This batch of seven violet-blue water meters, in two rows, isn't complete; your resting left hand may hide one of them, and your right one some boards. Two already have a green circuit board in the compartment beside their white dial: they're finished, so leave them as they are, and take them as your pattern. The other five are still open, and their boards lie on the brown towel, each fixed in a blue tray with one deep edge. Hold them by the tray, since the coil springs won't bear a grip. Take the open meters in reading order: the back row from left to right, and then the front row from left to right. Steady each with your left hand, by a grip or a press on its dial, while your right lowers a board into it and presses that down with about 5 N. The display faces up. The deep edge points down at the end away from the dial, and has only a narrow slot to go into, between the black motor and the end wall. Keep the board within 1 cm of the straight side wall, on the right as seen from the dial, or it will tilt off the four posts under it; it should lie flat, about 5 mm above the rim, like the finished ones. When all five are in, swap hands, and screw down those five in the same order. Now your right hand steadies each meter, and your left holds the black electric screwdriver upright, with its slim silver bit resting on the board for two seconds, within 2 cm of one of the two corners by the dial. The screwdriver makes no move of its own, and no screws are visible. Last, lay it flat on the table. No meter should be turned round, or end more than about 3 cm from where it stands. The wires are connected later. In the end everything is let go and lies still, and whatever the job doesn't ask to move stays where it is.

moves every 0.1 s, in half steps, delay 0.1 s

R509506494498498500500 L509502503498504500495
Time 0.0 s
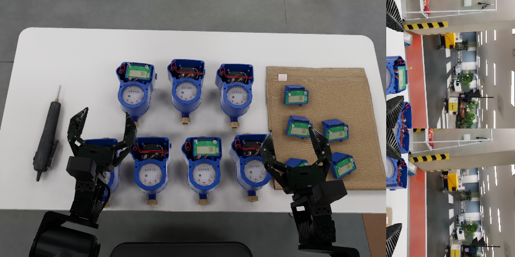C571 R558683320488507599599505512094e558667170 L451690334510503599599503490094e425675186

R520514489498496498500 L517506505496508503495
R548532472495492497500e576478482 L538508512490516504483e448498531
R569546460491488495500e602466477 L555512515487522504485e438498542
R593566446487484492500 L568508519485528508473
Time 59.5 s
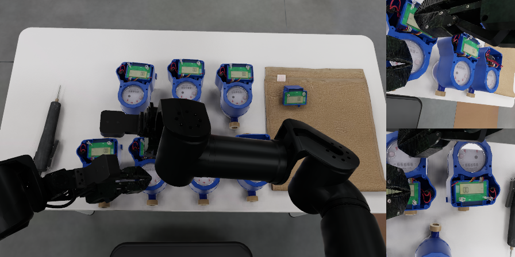C571 R473710308473596504498495600000e557647276 L476712289568570520527501404000e370632228

R504510499 L496506499
R502506498 L496506499
R502506498 L495506497
R502506498 L495506497
R502506498 L495506497
R502506498 L495506497
R502506498 L495506497
R502506498 L495506497
R502506498 L495506497
R502506498 L495506497
R502506498 L495506497
R502506498 L495506497
R502506498 L495506497
R500492498 L498500498
R498480498 L500494498
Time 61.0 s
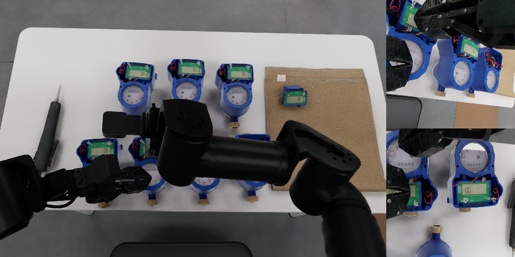C571 R474711308473596504498496600000e558647276 L476712289568570520528501404000e370632228

R515466504502500502514 L500482498
R528460508505498503507 L500468500
R567458524511500502511 L517464503502502498500
R590458532514498502506 L529466505
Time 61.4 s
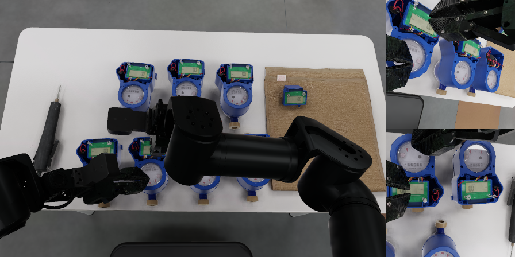C571 R479705309472596506498493600007e564644276 L475710288567572519528499404000e370631228

R616472542517498503516 L551468504502504498500
R625486545517498503513 L564468506504506497500
R633498545517498503520 L584472507503506495500
R631498544519498503514 L592480507501504496500
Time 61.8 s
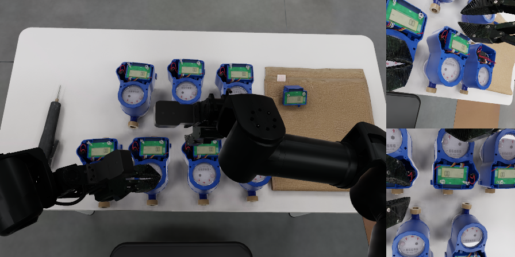C571 R502701318470594517497482598022e587641270 L484707289567572518526500404000e374637233

R637500543517500503520 L602484502501506496500
R634500541517498503514 L600488504502506498500
R635504545516500501519 L600490504502506498500
R637510545516500501513 L600488506501506496500e587560547
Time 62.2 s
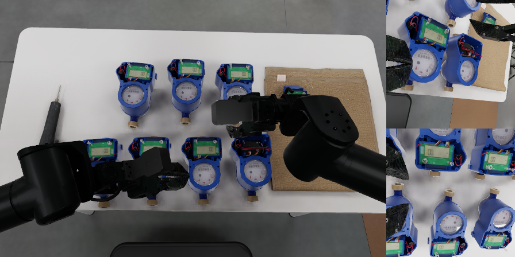C571 R528700327467590528495469595043e608636254 L503706289568572516523500403000e387651244

R637518545516500501516 L600490504e590554542
R639526544516502501510 L600490504502504498500
R635534543517500503511 L598490504
R636542541516500501507 L598490506502506498500
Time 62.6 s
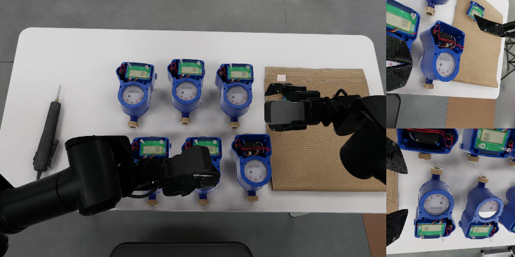C571 R554703337465585539494456590059e620629240 L522706290568572514521500402000e405661253

R636552541514502502507 L588492506
R630556540514500502505 L580494505
R615556534514500502500 L565494504500502498500
R596556527511502502500 L553492502
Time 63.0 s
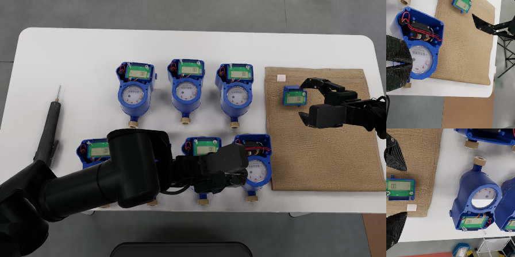C571 R582713347463578551494444582067e621629236 L540705291569571512518499402000e421664259

R559542517506502501500 L533494505
R538528510e487528506 L525492502502502498500e513490518
R511512504e490520502 L513492504e503488516
R502504502 L505492505
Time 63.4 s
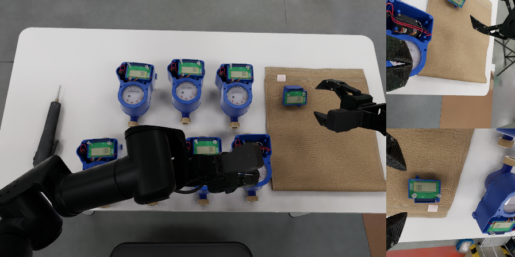C571 R592720349463577553494442581068e619633238 L544705291569571512517500401000e426664261

R496500503 L503492504
R496500501 L504492501
R494500501 L504492501
R494500501 L504492501
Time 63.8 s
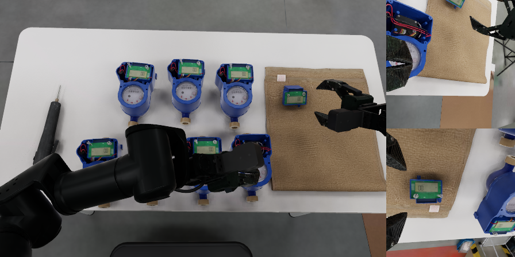C571 R592719349463576553495441581068e619634238 L544706291569571512517500402000e426664262

R496500501 L504492499
L502494500
L502496500
hold
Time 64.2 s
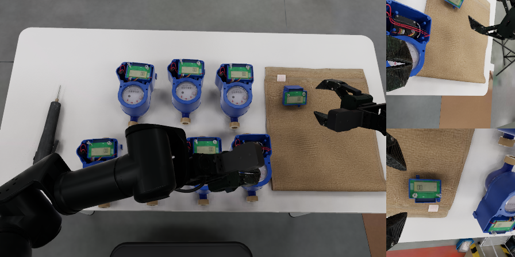C571 R591719349463576553495441581068e619634238 L545705291570571512517500401000e426664262

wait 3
R494508503
R491516508502500500500
R483536519504500499500
R476552524504502499500
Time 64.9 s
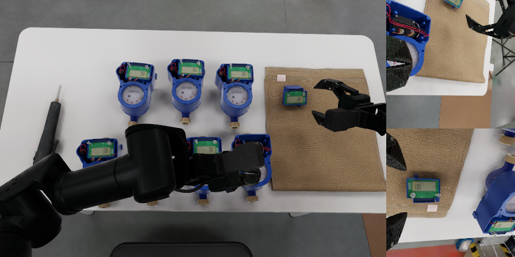C571 R590722351463576554495440580068e617636239 L545705291570571512517500401000e426664262

R472552525
R480542526
R489528522
R491520518
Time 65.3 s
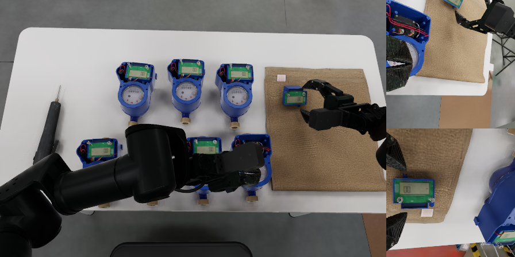C571 R585731355463575555495439579068e612642244 L545705291570571512517500401000e426664262

R497510509
R499502504
hold
hold
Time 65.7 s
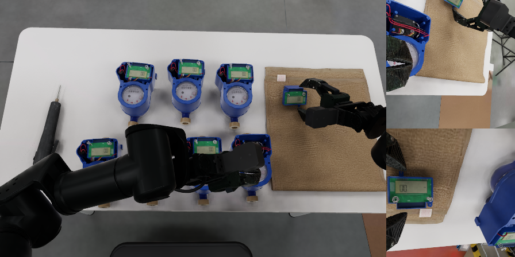C571 R585732357463575555495439579068e609643247 L545705291570571512517500401000e426664262

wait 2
R500502502500500498495
R499502504500500498495
R498502502500500500476
R500502500500500500478
R502502500500500500483 Le496490511
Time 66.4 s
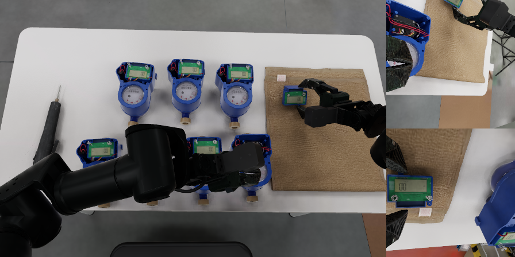C571 R584732358464575555495439579056e609643247 L545705291570571512517500401000e426663262

R500502500500500500491 Le496488513
R502490498500500500491 L498502502
R501478496500500500491
R495448485496500499490
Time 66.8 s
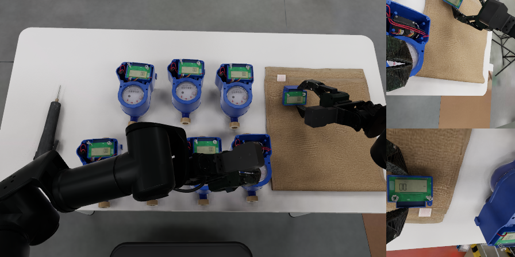C571 R584731357464575555495440580052e611642245 L545705291570570512517500401000e425662263

R488424478490502500490
R466402463482500501490
R451394449476498500490
R438386443474498500490 Le496490511
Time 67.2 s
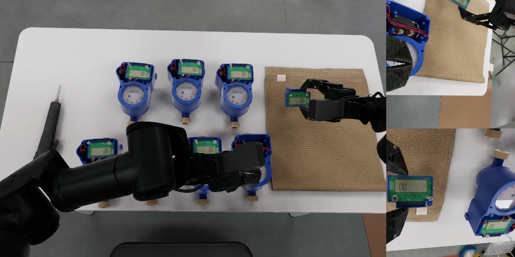C571 R581719350465582545496450587052e617635241 L545704291570570512517500401000e425662264

R438386441474500500490 Le496488511
R426408429472498501490 L498502502
R420428420470498501490
R412460409470498501490 L502510500
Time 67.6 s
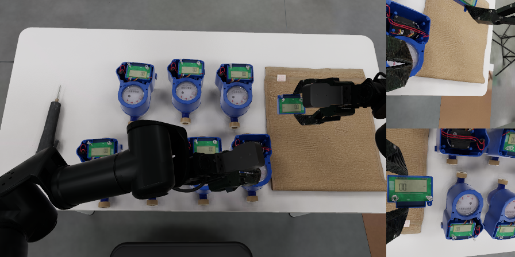C571 R566700332465591522496475597052e620628240 L545705291570571512517500401000e424661264

R410478407472500501490e488518514 L504518501
R415500414474498502490e483528517 L502534502
R426508429478498504490 L500544500
R454510453486500500490 L495538497
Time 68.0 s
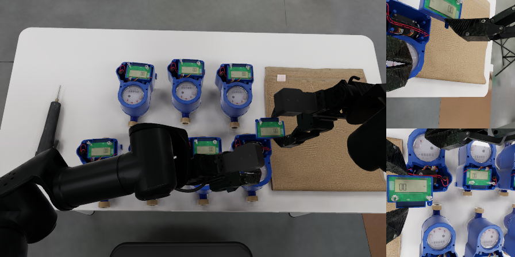C571 R552698317465594506497492600052e619630242 L546709292570570512517500401000e424661264

R469510469492498499490 L493524497
R488504488 L496510499
R495500497 L496506499
R498496502 L496506499
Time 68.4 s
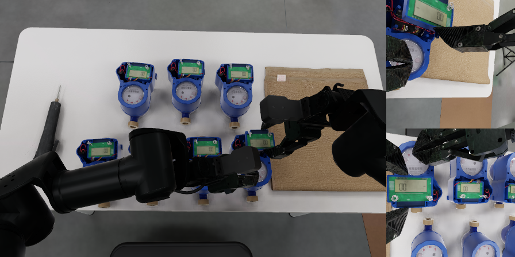C571 R547700311466594501496498600052e617632243 L545712291570570512517500401000e423662263

R498496502 L496506499
L496506499
L496506499
L496506499
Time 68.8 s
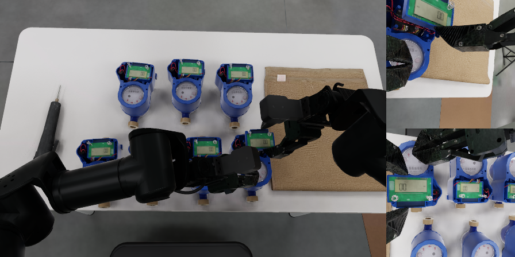C571 R547700311466594501496498600052e617632244 L545712291570570512517500401000e423662263

L496504499
L496504499
L496504499
L498504498
L498504498
L498504500
R502510502498500502490 L498504500
R506518501497498505490 L498504500
R506528499 L498504498
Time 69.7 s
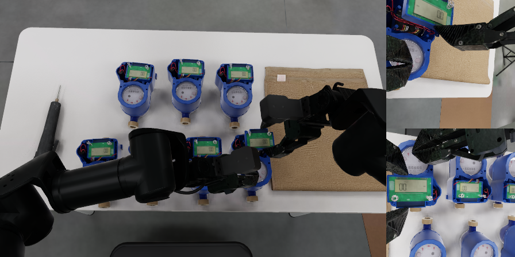C571 R547701312464593500495498600052e617632244 L545712291570570512517500401000e423662263

R506530499 L498504500
R502530502 L498504500
R501528504 L498504500
R499526506 L498504500
